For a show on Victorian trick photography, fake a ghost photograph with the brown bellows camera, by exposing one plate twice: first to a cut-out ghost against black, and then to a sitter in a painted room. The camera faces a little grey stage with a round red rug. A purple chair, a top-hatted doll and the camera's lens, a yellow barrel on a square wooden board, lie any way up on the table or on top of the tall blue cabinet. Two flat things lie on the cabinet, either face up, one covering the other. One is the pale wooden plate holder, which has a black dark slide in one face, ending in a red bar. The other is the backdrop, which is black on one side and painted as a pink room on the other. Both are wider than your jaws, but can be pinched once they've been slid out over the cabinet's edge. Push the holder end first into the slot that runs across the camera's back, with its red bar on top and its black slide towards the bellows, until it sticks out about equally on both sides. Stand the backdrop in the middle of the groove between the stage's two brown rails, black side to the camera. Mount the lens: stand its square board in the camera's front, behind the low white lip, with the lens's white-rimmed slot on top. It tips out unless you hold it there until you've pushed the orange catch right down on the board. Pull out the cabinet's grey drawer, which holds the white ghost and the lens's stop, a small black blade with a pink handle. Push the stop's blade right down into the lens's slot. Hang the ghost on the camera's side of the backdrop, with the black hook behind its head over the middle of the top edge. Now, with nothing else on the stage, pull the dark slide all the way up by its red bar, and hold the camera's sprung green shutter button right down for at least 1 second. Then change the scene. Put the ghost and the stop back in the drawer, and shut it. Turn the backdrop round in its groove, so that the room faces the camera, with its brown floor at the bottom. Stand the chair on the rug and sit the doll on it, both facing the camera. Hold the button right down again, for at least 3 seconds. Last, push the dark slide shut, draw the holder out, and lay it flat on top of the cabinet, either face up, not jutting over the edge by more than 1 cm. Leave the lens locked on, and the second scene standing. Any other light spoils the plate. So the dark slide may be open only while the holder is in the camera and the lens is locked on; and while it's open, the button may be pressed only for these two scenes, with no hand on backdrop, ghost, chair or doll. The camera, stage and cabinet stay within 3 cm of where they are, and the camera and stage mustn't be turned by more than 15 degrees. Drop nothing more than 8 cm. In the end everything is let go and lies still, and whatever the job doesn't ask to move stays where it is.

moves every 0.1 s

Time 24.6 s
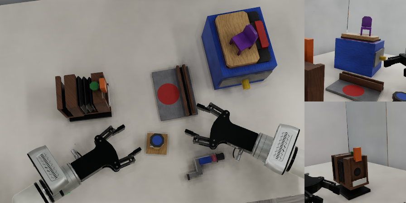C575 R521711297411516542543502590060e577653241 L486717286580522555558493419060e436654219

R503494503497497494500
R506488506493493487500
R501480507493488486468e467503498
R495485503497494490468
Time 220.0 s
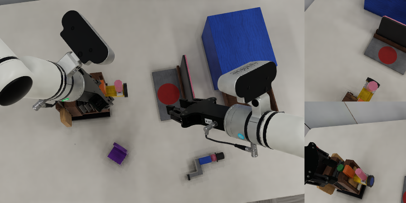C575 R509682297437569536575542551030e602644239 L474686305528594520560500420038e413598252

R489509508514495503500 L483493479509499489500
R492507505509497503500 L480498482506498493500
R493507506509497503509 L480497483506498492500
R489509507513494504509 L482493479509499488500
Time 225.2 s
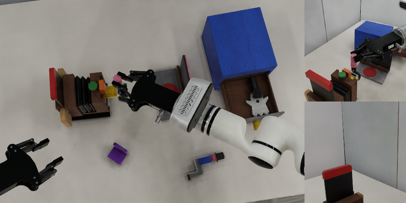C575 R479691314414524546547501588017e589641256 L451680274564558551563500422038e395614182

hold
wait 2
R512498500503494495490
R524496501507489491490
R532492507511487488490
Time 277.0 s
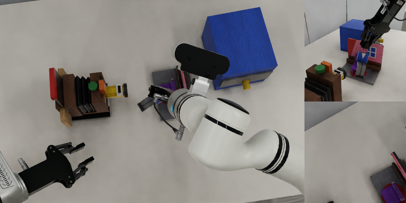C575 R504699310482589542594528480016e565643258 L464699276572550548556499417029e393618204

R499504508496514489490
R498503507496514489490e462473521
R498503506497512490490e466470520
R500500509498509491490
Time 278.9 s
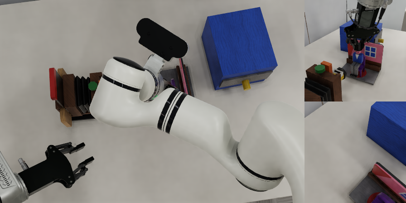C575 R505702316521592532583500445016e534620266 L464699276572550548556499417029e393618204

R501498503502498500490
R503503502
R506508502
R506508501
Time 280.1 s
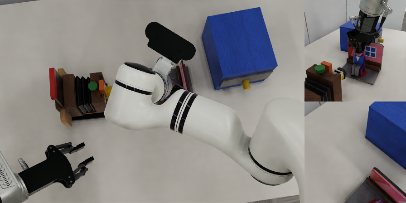C575 R508706317520592534584501446016e538622267 L464699276572550548556499417029e393618204

hold
hold
R499500500500499500515
R499500500500499500515
R500500500500500500513
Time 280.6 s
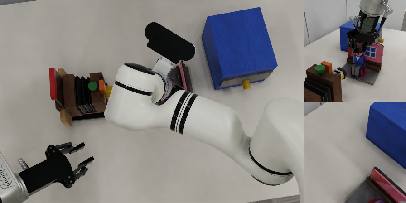C575 R508707317520592534584501446028e538622267 L464699276572550548556499417029e393618204

hold
hold
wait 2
R497487495 L500494510498493500500
R494473489 L500487520495486501500
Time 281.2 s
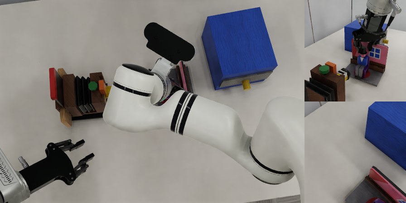C575 R507703315521592534584501446029e539622268 L465698279569551552561498421029e393617204

R495479493 L500490513496490501500
R507484508500492500500 L498493512496490502500
R516482518499485500500 L499491517495486502500
R517486516500491500500e527492516 L502490513497490501500
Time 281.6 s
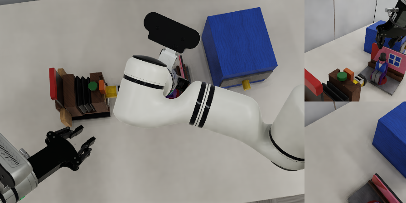C575 R510696318516592536591501458029e547620272 L465693285559555559573495432029e392615203

R515488513501490502500e532494514 L501493512496489502471
R512486511501484504500 L501492517494485503471
R518486512503484505500 L505489520494484503482
R516488507505484506500 L505491520494483503500
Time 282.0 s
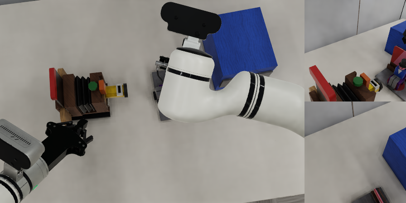C575 R513691322502591541598507479029e563620276 L464690292542563565586494450000e393617206

R513491500506484507500 L507493521494483503500
R511493496508485507500 L508494521494484503500
R509496491509486507500 L508496523495484503500
R507497487510486508500 L509499524495484503500
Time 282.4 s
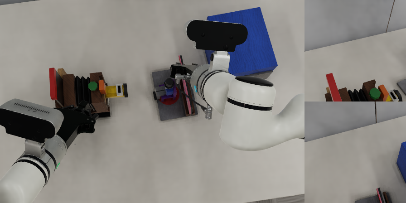C575 R516688319482585549598519503029e582624272 L464689301522570568596495474000e401627219

R505498484511487508500e544522470 L509503525495484503500
R505499481512488508500e541523464 L508505526495484503500
R503501476513489508500 L508508527495484502500
R503501475514490507500 L508510528496484502500
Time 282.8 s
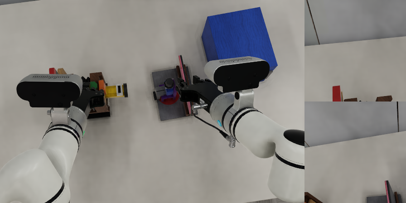C575 R516688310463572559593527525029e598634255 L464692312501576565600499499000e415634235

R502501473515491506500 L508506516498491501500
R501501471515491505500 L509501505
R502503464515494508500e458547327 L502500500
R506500464518496509500e473506357
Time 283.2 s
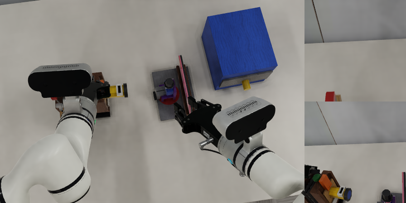C575 R514688298448557564585524547029e597649215 L466693315498576565600500504000e421635239

R509497465521497507500e489480392
R509502462519496504500e502470430
R507503465515495501500
R505503471512496500500
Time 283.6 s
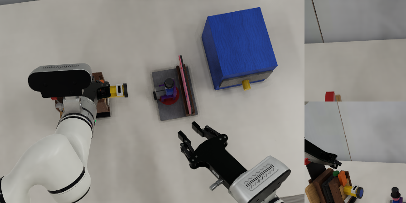C575 R516688285441537572580515558029e597641187 L466693315498576565600500504000e421635239

R502502476511496499500
R502502487506498499500
R502501490504499499500
R501499489505498499500
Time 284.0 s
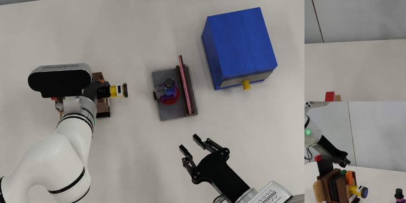C575 R516688279439530573578508562029e597638183 L466693315498576565600500504000e421635239

R501502487505498499500
R501501490505498499500
R500501492503499500500e509498505
R500500493503499500500e510499507
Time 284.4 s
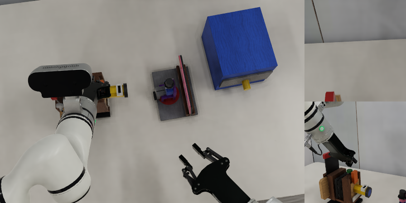C575 R516688275437526573576502565029e599637183 L466693315498576565600500504000e421635239

R502501494502500501500
R501501494503499499500
R500500494503499499500
R500500496e508499507
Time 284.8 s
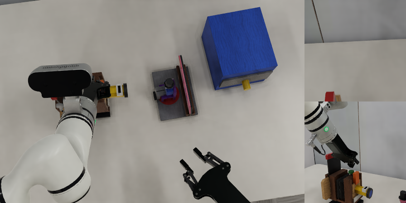C575 R516688272437523574576500565029e600637183 L466693315498576565600500504000e421635239

R500501498e508500508
hold
hold
hold
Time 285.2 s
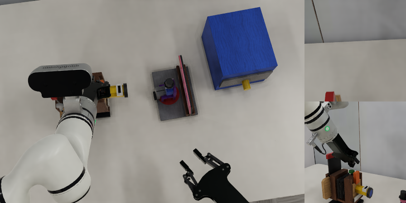C575 R516688272437523574576500565029e602637185 L466693315498576565600500504000e421635239

hold
L500505500
L501508500
L500510499
L500509499
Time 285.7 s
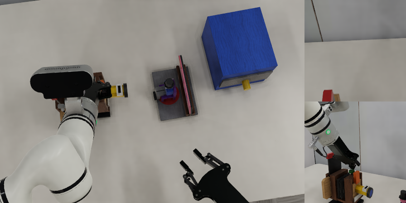C575 R516688272437523574576500565029e602637185 L466695315498576565600499504000e421636239

L499509499
L500506499
L500506499
L500507499
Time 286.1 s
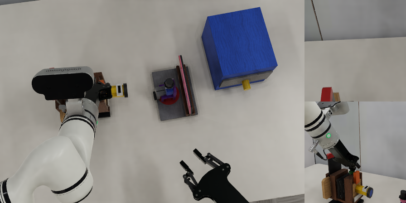C575 R516688272437523574576500565029e602637185 L466697315498576565600499504000e421637238

L500507499
L500504499
L500503499
L499502498
L499502498
L499502498
L499502499
L499502499
L499502499
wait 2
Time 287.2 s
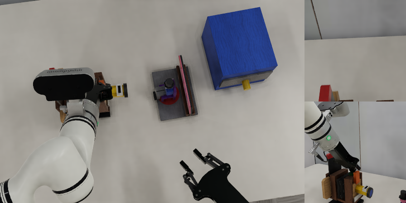C575 R516689272437523574576500565029e602637185 L467698315498576565600499504000e421637238

hold
hold
hold
hold
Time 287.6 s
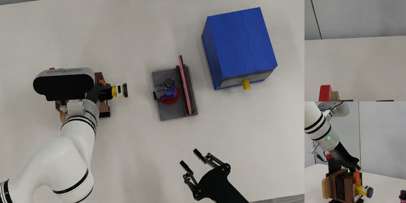C575 R516689272437523574576500565029e602637185 L467698315498576565600499504000e421637238

hold
hold
hold
hold
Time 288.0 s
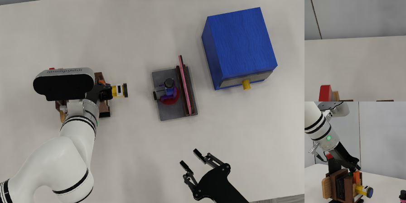C575 R516689272437523574576500565029e602637185 L467698315498576565600499504000e421637238

hold
hold
hold
hold
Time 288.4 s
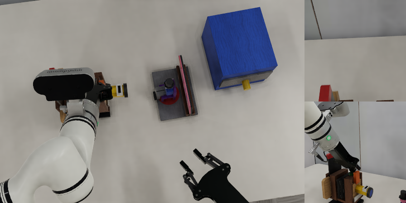C575 R516689272437523574576500565029e602637185 L467698315498576565600499504000e421637238

hold
hold
hold
hold
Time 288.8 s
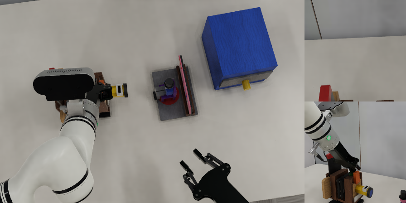C575 R516689272437523574576500565029e602637185 L467698315498576565600499504000e421637238

hold
hold
hold
hold
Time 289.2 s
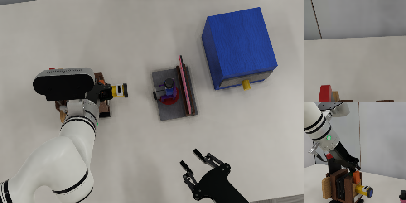C575 R516689272437523574576500565029e602637185 L467698315498576565600499504000e421637238

hold
hold
hold
hold
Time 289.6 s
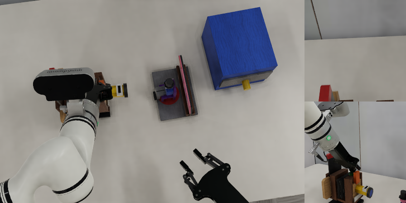C575 R516689272437523574576500565029e602637185 L467698315498576565600499504000e421637238

hold
hold
hold
hold
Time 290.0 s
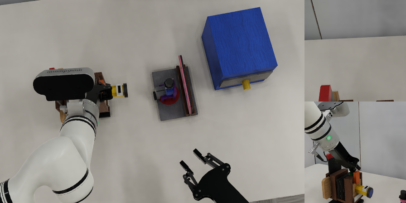C575 R516689272437523574576500565029e602637185 L467698315498576565600499504000e421637238

hold
hold
hold
hold
L499486499498500500500
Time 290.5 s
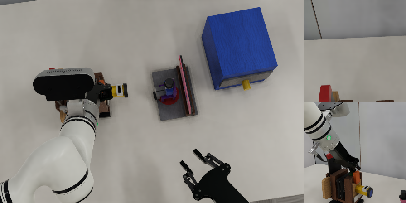C575 R516689272437523574576500565029e602637185 L466698315498577564600499504000e421636239

L498472499497499500500
L494462501491499500500
L490463499485499500500
L486465499483498499531
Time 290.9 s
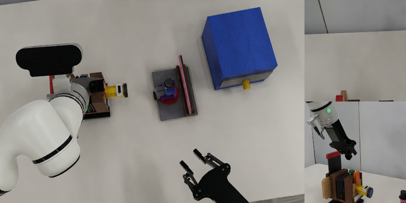C575 R516689272437523574576500565029e602637185 L463685313498587550600499506003e421626247

L484470496483498498531
L481474496483498498525
L480477496483498498506e505473516
L481481497482497498500e510474516
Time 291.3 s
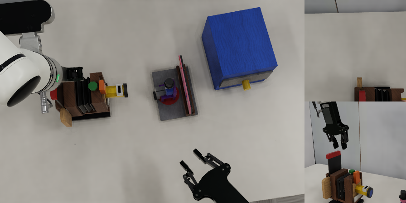C575 R516689272437523574576500565029e602637185 L455677310499597525600499509031e421614254

L482484497482498498500
L488487500487499499500
L494490503493499500500
L498494502495500500500
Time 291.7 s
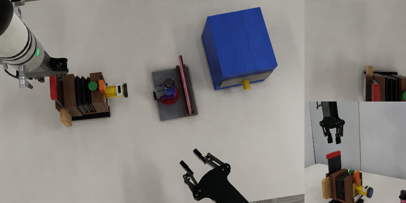C575 R516689272437523574576500565029e602637185 L450673309500600508599499511031e426606259

L496495501494499500500
L495495501494499500500
L497495502495500500500
L500497501
